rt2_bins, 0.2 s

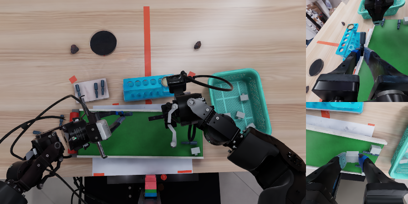R 247 -78 84, 3 2 -100, 15 -99 -2, 23. L 246 77 128, 39 -84 -38, -91 -29 -29, 7. Camera 159 3 856, 16 -2 -99, -3 -100 1

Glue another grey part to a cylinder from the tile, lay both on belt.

0 127 127 126 126 129 127 220 128 128 128 128 128 128 255
